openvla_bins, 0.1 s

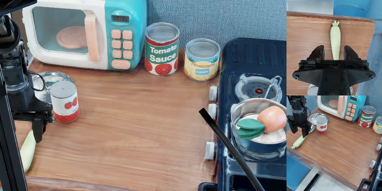R -186 56 736, 0 77 63, -99 -7 8, 37. Camera 590, 0 -74 -67

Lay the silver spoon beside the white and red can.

137 122 119 125 127 127 189
